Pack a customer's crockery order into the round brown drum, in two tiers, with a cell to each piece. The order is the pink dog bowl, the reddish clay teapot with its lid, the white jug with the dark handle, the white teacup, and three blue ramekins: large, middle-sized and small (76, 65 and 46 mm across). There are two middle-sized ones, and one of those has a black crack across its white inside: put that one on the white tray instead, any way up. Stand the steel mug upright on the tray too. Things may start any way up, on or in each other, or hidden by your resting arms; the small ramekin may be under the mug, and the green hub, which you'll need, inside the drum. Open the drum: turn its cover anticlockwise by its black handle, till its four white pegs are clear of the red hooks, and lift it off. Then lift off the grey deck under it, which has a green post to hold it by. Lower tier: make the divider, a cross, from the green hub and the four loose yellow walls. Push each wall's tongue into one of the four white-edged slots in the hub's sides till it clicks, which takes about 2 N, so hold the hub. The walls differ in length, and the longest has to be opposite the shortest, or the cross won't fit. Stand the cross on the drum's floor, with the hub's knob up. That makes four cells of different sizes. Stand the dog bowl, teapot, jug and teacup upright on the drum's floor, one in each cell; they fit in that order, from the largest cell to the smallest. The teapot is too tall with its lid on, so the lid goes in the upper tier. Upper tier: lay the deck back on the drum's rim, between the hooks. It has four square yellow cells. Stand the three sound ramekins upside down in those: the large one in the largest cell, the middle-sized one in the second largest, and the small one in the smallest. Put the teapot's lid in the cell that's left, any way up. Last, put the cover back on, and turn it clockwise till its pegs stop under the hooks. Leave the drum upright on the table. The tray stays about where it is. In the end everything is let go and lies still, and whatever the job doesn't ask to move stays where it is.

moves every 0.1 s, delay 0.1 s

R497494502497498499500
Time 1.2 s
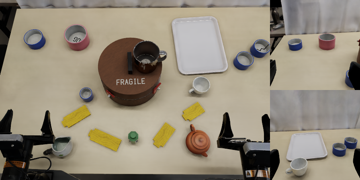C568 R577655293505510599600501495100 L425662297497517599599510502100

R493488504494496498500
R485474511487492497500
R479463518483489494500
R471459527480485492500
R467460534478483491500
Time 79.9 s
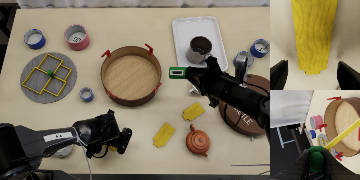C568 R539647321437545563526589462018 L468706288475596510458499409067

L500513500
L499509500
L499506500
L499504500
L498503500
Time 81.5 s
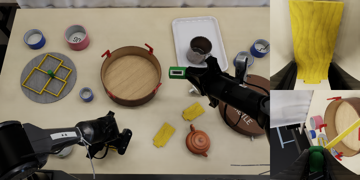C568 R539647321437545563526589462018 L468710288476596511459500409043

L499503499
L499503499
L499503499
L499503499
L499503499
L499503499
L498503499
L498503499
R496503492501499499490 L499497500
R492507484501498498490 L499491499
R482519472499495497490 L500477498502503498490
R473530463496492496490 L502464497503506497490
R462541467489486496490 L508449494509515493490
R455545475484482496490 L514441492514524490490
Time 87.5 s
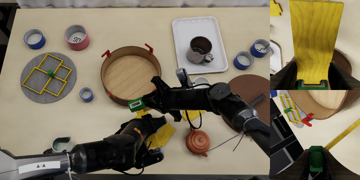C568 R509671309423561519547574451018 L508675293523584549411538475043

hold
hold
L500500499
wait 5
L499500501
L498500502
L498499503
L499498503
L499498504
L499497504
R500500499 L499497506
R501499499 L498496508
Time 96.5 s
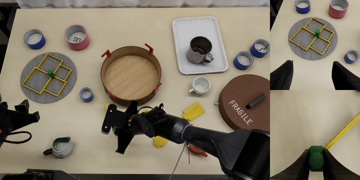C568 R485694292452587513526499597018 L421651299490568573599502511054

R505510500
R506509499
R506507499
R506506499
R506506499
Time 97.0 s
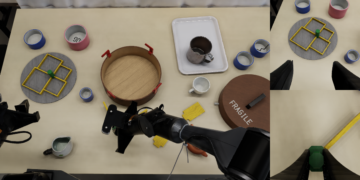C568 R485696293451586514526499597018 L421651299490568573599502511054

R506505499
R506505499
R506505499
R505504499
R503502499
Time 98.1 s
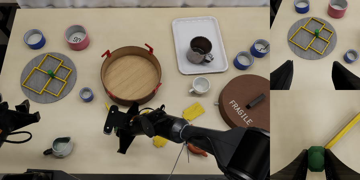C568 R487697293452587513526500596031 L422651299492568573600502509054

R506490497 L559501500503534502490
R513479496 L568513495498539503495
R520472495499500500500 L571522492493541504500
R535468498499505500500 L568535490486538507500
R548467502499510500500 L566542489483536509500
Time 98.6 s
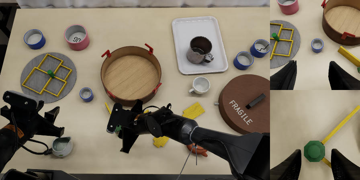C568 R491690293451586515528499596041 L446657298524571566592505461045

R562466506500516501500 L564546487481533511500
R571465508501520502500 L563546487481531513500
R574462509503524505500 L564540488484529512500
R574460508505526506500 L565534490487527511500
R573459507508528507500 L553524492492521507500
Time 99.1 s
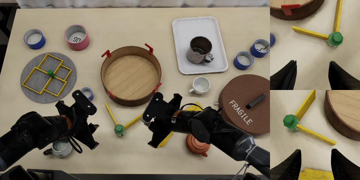C568 R516674296452582531552498585041 L471677292530591528565502424045

R573458507510529508500 L541516493496516505500
R574459506510532507500 L524506496499509502500
R575460505510534507500 L513500498500505500500
R579468501507539505500 L506497500
R582476498504542503500 L504496500
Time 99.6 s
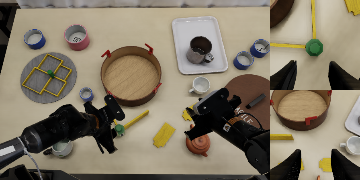C568 R546655300465569564585494553041 L482684290528594517551501414045

R582491491498544502500 L504496500
R581500487495545502500 L504496501
R562504485494536502500 L503497500
R545505486495527501500 L502498500
R524503490497515500500
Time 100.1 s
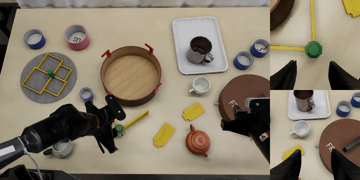C568 R577652296503569572600498497041 L483683290529594518550501414045

R512502495498507500500
R505501497499503500500
R502501498
R500501498
R500501498
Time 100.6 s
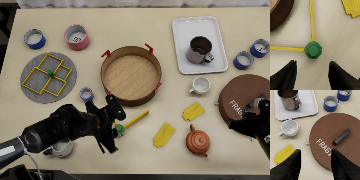C568 R581653295510570571599498487041 L484683290529594518550501413045

R499501498
hold
hold
hold
hold
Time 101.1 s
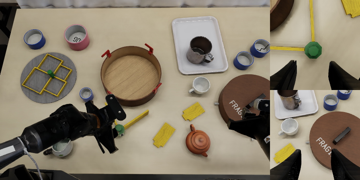C568 R581653295510570570599498487041 L484683290529594518550501413045

L501504500
L502508500
L504518502
L505526503499499500500
L506532503
L506532503
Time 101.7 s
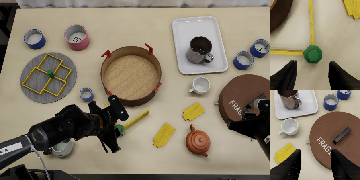C568 R581653294510570570599498487041 L485688291529594518550500414045

L506529503
L505525503
L503518501
L501512500
L499508499
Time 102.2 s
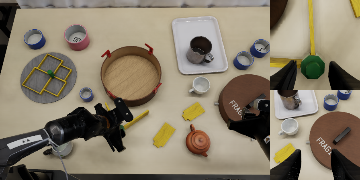C568 R581653294510570570599498487041 L488697293530594517551500414045

L498506498
L497505498
L497504498
L497504498
L497504498
L497504498
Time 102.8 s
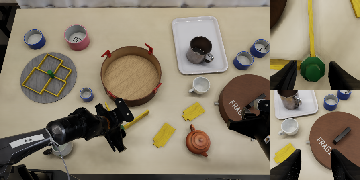C568 R581653294510570570599498487041 L488698293530594517550500414045

L498502499
hold
hold
hold
L500500500500500500461
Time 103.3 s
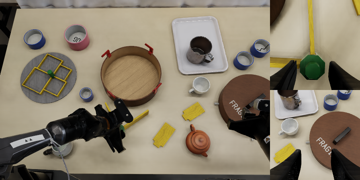C568 R581653294510570570599498487041 L488698292529594517551500414045

L500500500500500500461
L500500500500500500475
L500500500500500500489
L500500500500500500489
L500500500500500500489
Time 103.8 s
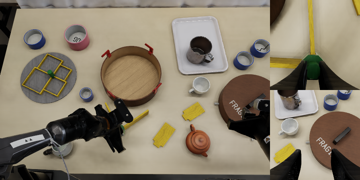C568 R581653294510570570599498487041 L488698292529594517551500414018

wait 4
R498502503497495497500
R496504506495490494500
R491509512490480487527
R486513516486472482527
R483517519484466479514
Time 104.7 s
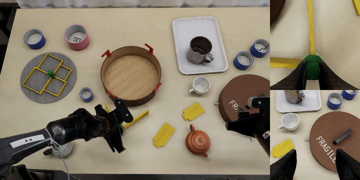C568 R579655296507574566599489501060 L488698292529594517551500414018

R483519519483462478500
R483521518484460478500
R482523517484459479500
R480525516485458481500
R480526515485457482500
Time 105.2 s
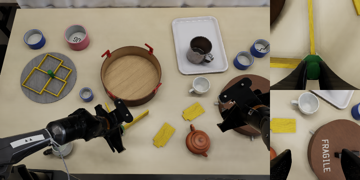C568 R573663304501587549578469555067 L488698292529594517551500414018

R479527513485457484500
R478529511485456485500
R477530509486456487500
R477532508486456488500
R477533506485455489500
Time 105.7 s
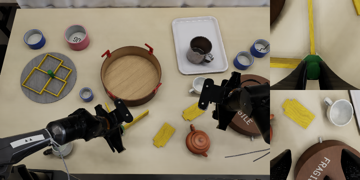C568 R565676309498596528523473593067 L488698292529594517551500414018

R477534504485455490500
R477535501485455492500
R478535499486456493500
R483529497488465496500
R487522497491474497500
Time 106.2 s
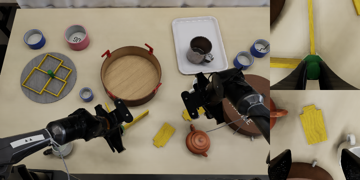C568 R557689311499600508462492592067 L488698292529594517551500414018

R492512497494486499500
R495506498496493500500
R498502498498498500500
R498501498
R498501498
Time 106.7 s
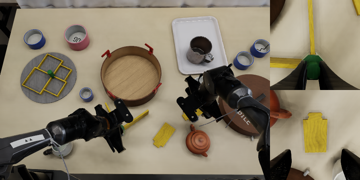C568 R555693311500600503446498584067 L488698292529594517551500414018

R499501498
R499501498
R499501498
hold
hold
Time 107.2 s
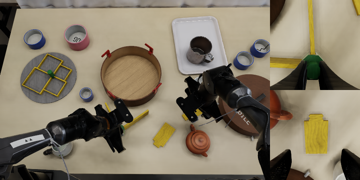C568 R554693311500600502446499584067 L488698292529594517551500414018

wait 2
R500504500
R500508500
R500517501499499501500
R499525501
R500530500
R501531499
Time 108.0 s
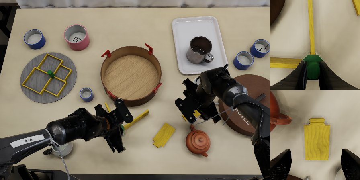C568 R554698310500600499446501584067 L488698292529594517551500414018

R501529500
R500527500
R500522500
R501517500
R501512499
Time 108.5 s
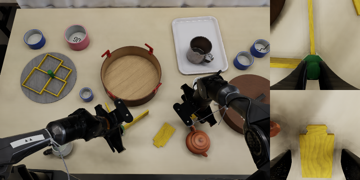C568 R554708310500600499446501584067 L488698292529594517551500414018

R501509499
R501506499
R501505499
R501505499
R501505499
R501505499
R501505499
R501505499
R501505498
R501505499501500500466
R501505499501500500466
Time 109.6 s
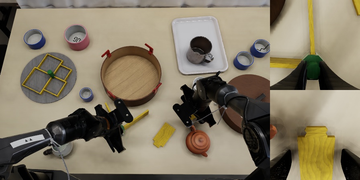C568 R554710311499600500446500584061 L488698292529594517551500414018

R502504497500500500480
R502504497500500500491
R502504497500500500491
R502504497500500500491
R502504497
R502504497
R502504497
R502504497
R501504497
R501504497
R501504496
R502504497
R502498497 L500495500
R502492497 L500489500
R497481497 L496478499501499499490
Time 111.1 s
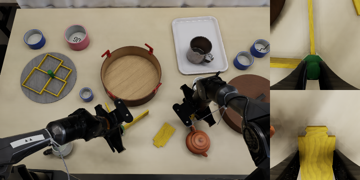C568 R554710311499600500446499584043 L488698292529594517551500414018

R492470497502500500490 L492466498502498498490
R475462495505501502490 L480455501507495493490
R460459495508502503490 L470450503511492489490
R447458491508502505490 L461449516515485486490
R442459487508503507490 L457451527516480485490
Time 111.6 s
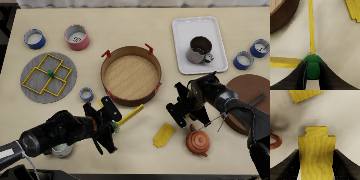C568 R544699309497600505445494584043 L481685292536590526556502417018

R440463481506503507490 L455458544515476488490
R438467476505503507490 L455463556514473490490
R438478471501503505490 L454473561511473494490
R439488468499504503490 L453478562509473495490
R441506469496504499490 L461483551507479497490
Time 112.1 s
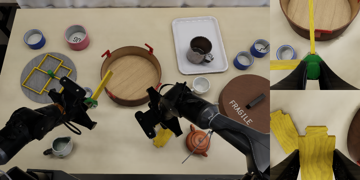C568 R518687299489599510448486584043 L463673310532580551581504442018

R443520472494504495490 L469488539505485498490
R448533481494503493490 L483491523504492499490
R451540488495502492490 L493491513504496499490
R463535496497502494490 L498491508503498499490
R473527500499501496490 L499492507503499499490
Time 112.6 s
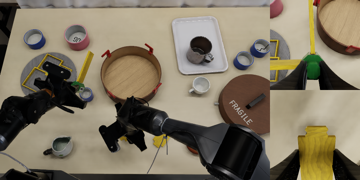C568 R495699289496600501449497586043 L453671320524578558590505456018

R486512503 L500492507503499500490
R494502504 L500492506503499500490
R498497504 L500493505
R499496503 L500495504
R499496503 L500497502
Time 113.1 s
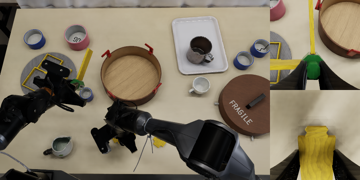C568 R491705289499600499450500586043 L453670322524576560590505458018

R499496503
R499497503
R499497502
R499498501
R499498500
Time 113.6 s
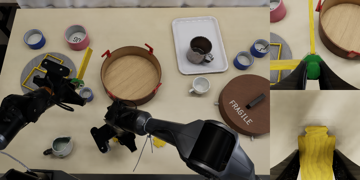C568 R491705290499600500450499587043 L453669322524576561590506458018

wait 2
R500501501
R500503501
R500506501
R500509501499500501490
R500511501
R500514500
R501516500
R502514500
R502512499
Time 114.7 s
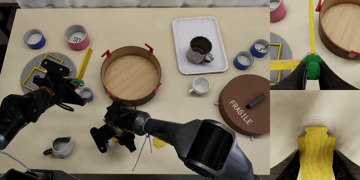C568 R490707290499600501450499586043 L453669322524576561591506458018

R502510499
R502509499
R503508499
R503507499
R503507499
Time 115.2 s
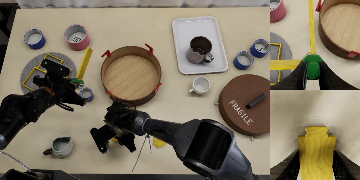C568 R490708290499600501450499586043 L453669322524576561591506458018

R502506500
R501504500
R501502501
hold
hold
